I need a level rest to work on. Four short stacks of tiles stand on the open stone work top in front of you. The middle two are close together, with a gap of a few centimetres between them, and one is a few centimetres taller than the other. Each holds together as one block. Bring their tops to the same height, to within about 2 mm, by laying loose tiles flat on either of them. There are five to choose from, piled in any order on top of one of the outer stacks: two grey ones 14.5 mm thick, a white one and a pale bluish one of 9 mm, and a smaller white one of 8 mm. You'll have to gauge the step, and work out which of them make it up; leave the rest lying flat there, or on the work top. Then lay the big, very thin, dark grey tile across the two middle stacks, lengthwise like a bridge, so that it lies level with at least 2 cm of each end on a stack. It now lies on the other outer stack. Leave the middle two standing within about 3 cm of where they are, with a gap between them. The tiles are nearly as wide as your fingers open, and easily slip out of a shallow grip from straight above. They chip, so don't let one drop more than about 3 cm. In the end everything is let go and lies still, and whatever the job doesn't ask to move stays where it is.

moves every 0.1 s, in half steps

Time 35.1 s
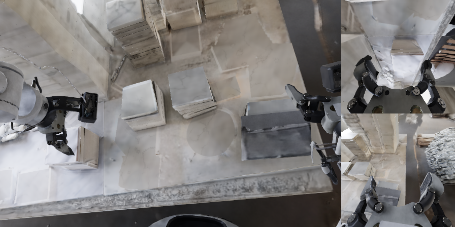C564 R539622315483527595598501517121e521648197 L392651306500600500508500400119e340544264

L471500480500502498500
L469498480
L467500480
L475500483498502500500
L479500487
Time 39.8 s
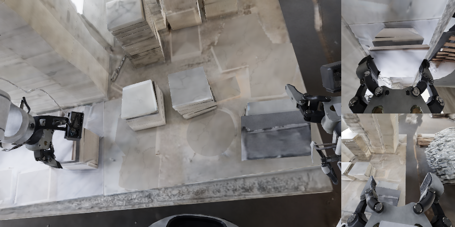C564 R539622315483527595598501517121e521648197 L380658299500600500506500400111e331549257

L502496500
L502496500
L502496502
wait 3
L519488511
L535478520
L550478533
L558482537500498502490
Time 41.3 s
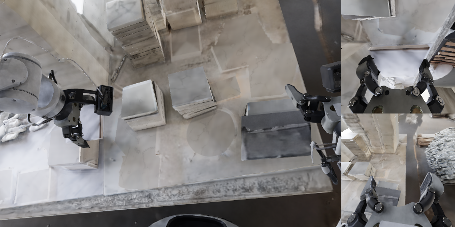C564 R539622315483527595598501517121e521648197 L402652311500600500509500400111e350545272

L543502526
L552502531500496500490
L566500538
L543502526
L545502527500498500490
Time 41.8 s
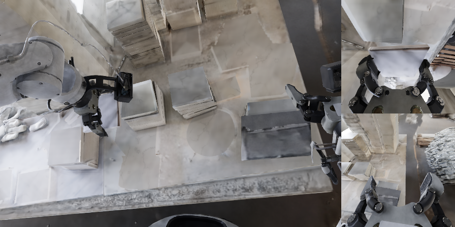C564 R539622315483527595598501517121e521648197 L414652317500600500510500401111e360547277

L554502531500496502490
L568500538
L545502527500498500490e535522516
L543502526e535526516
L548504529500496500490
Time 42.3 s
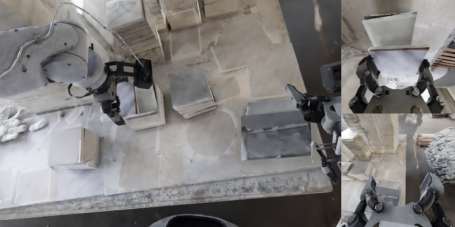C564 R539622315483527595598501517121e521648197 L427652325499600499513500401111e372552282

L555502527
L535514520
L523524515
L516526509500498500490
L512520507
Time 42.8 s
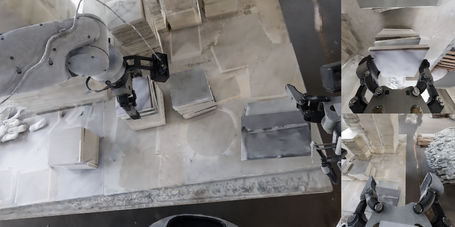C564 R539622315483527595598501517121e521648197 L434656328500600500514500401111e380556284

L504516504
L500516504
L500516502
L500516502
L500516502
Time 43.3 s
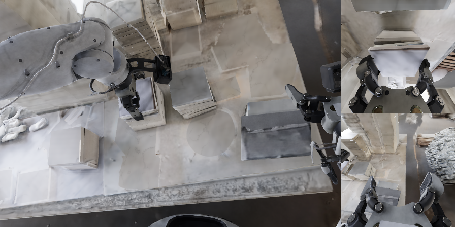C564 R539622315483527595598501517121e521648197 L435659329500600500514500401111e381558285

L498516502
L500510500e512494499
L500504502e512492499
hold
hold
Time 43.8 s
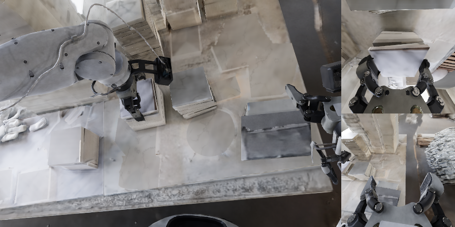C564 R539622315483527595598501517121e521648197 L435661329500600500514500401111e383558285

hold
hold
L500502500500500500514
L500502500500500500510
L500500500500500500508
hold
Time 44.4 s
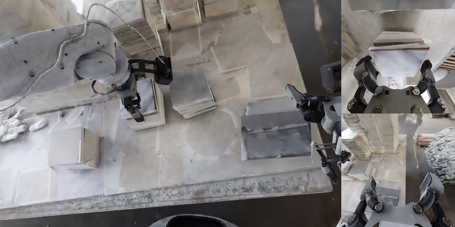C564 R539622315483527595598501517121e521648197 L435661329500600500515500401119e383558285

hold
hold
hold
R498504494502498494460 L500480500
R497508488505496486460 L500460500
R493514478509496478460 L496444500
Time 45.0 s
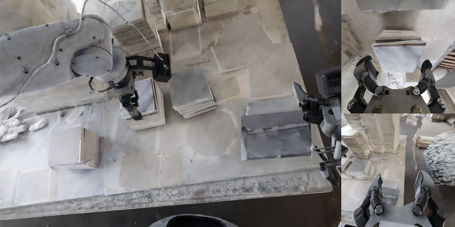C564 R539622314483525595598493519084e520648193 L435656329499600500515500401119e382555284

R491518473512494473460 L490438497
R488524467512492471463 L468450490
R490526465512492469477 L451466485
R490524469512494473492 L435478480
R491520473509494476500e512476435 L431482480
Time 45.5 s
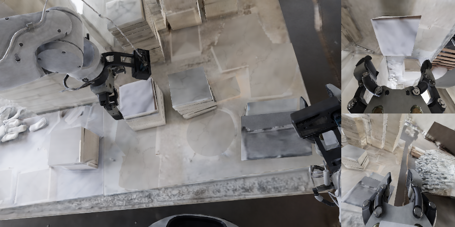C564 R536626307483517597591465522041e514646181 L424646326500600500514500401119e371547280

R491518475507494480500e530470434 L433484480
R489522475505492478500 L433484478
R489520477507494478500 L431482478
R491518477507494478500e517470451 L431482478
R489520473509494476500e521464445 L431482478
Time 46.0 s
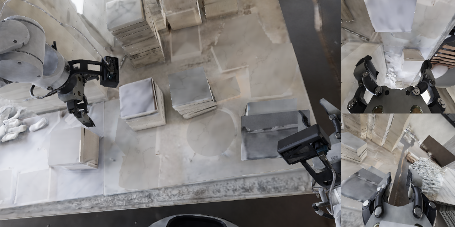C564 R535629301481512597581446522041e518640168 L407642321500600500514500401119e357543274

R486526471510492470500 L431482478
R489524477505494480500 L451488485
R491522477505492478500 L465492488e463506480
R490520471512492471500 L469492488e465506482
R488528465512492469500 L482494491
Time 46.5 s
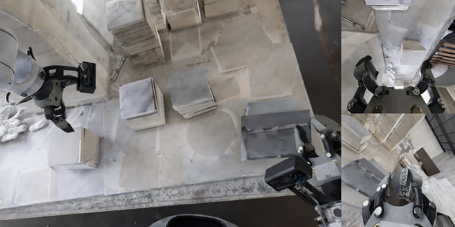C564 R532633295478507597564426520041e521633159 L396640318500600500515500401119e347542268

R486530465510490468500 L494498496
R486530467512490467500
R486528467512490467500
R486530465512492469500
R488528465512492469500
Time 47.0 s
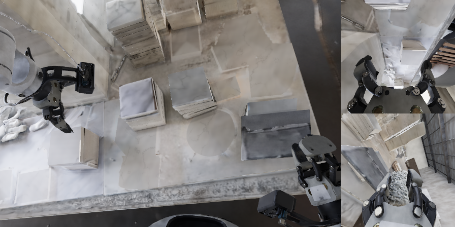C564 R530638288472503596540409514041e522626152 L396639318500600500515500401119e346542268

R488528465510492468500
R488526465512492469500
R488526467512490469500
R490530467512492471500
R491536475509494476500
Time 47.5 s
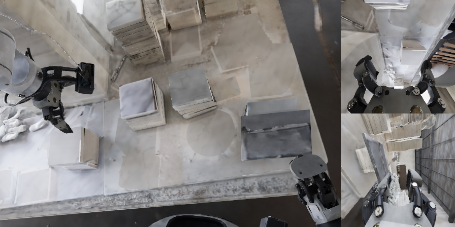C564 R526644279465500594509400503041e521623149 L396639318500600500515500401119e346542267

R491546481505496480500
R492550492503496488500
R496546500
R498538504502500498500
R496530502
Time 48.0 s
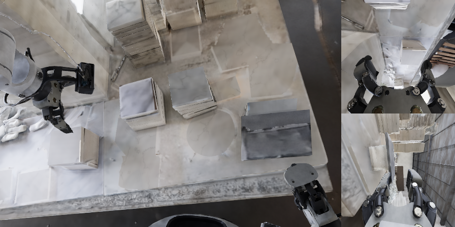C564 R525655278464500593500400501041e520625150 L396639318500600500514500401119e346542267

R496524502
R498518502e508504506
R498514502e510504507
R500514502
R500514504
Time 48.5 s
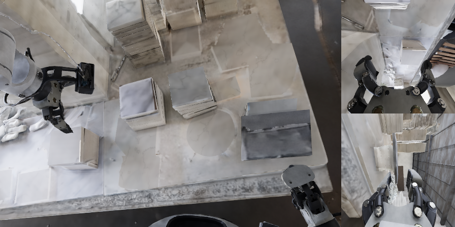C564 R525659278464500593501400501041e521626151 L396639318500600500514500401119e346542267

R498514504
R498514502
R500508502
hold
hold
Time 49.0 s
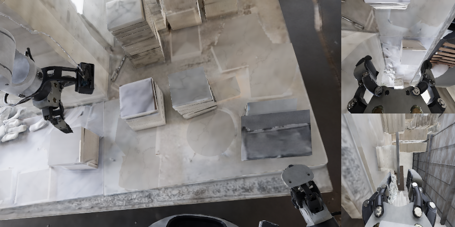C564 R525661278464500593501400500041e521627153 L396639318500600500514500401119e346542267

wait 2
R491500514
R486500529
R486498535
R488496531
R490498528
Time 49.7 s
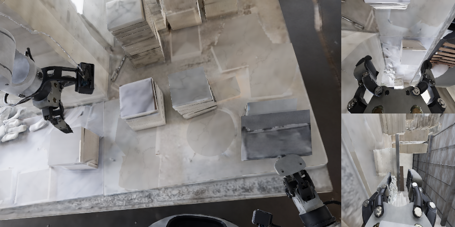C564 R522661285463500593500400500041e521630156 L396639318500600500514500401119e346542267

R490498528
R491500526
R493500524
R497500514500500500460
R500498506500500498460e510498503
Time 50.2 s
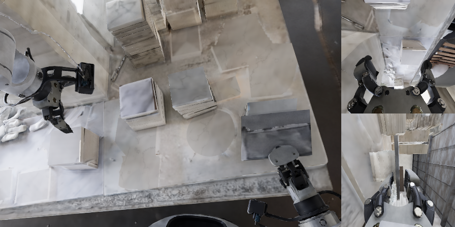C564 R520661290463500593500400500019e522633159 L396639318500600500514500401119e346542267

R500500502500500500472
R500500500500500500492
R500500498
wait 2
R500490500
R500482500
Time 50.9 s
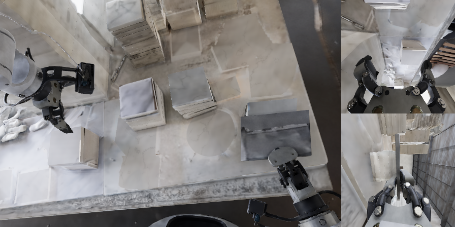C564 R520660289463501593500400501003e523632159 L396639318500600500514500401119e346542267

R502472500
R502466502
R502474502
R502486502
R504494502
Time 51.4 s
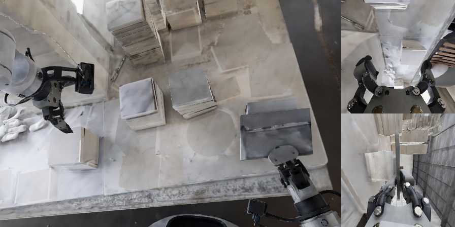C564 R520657289463501593500400501003e523631158 L396639318500600500514500401119e346542267

R502494502
R502494502
R502492502
R502494502
R502494502
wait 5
R488486505
R475472511
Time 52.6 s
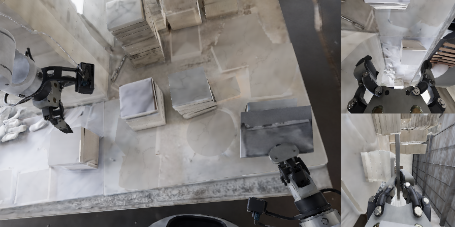C564 R519654291464500593500400500003e523631158 L396639318500600500514500401119e346542267

R453460515
R441456521
R431468524e504504508
R428482528500496502498e511510517
R437496521498494500498
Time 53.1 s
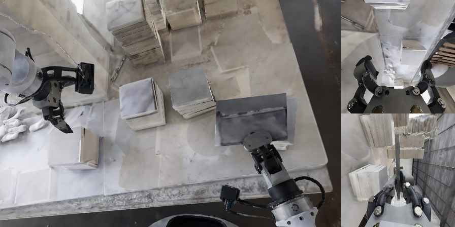C564 R505647296463501593500400501003e523633160 L396639318500600500514500401119e346542267

R439496523
R434500526
R430498526502496502498e518514531
R430498526e532514536
R428504526
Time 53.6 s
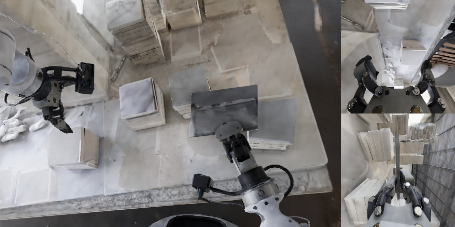C564 R490646303462500592500400500003e525637166 L396639318500600500514500401119e346542267

R428504526498494500498
R432500528e513520547
R430500530e523518553
R429504524
R427502524500494500498
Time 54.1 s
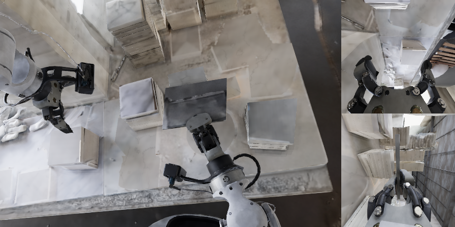C564 R474646310460501592500400501003e526642177 L396639318500600500514500401119e346542267

R428500528e501520558
R432500528e511516563
R433502524
R439502523500496498498
R447500519e501510550
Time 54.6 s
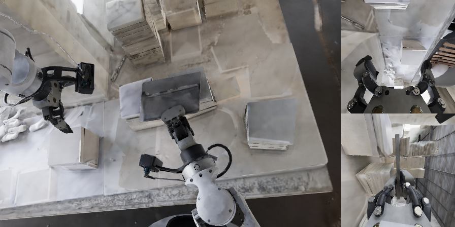C564 R459646316459501591500400501003e524646189 L396639318500600500514500401119e346542267

R469500512e524500543
R476510507
R478516507
R478520507500498500498e514498533
R482512505e524494537
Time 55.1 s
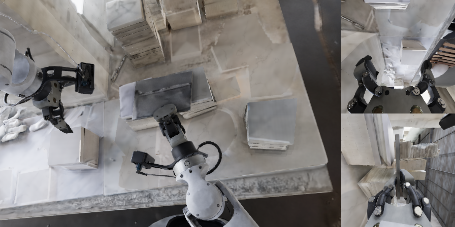C564 R454649319458500591501400501003e527646197 L396639318500600500514500401119e346542267

R488514503
R490514499
R494518500e517494519
R494516500e523492525
R496516500
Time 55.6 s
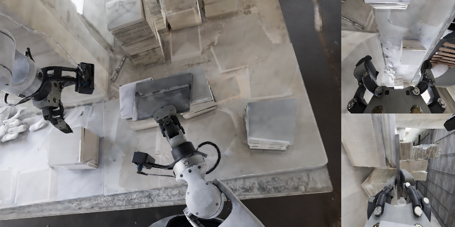C564 R453652319458500591501400500003e531645202 L396639318500600500514500401119e346542267

R496508500
R496504498
R496502498
R496502498
hold
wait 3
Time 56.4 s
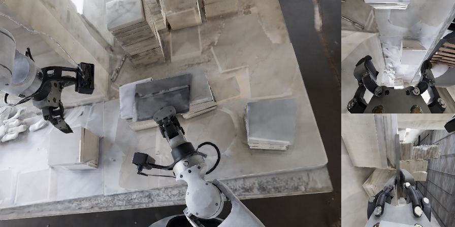C564 R453653319458500591500400500003e531645202 L396639318500600500514500401119e346542267

hold
R500502500498500500532
R500500500498500500532
R500500500500500500525
R502504502500500500506
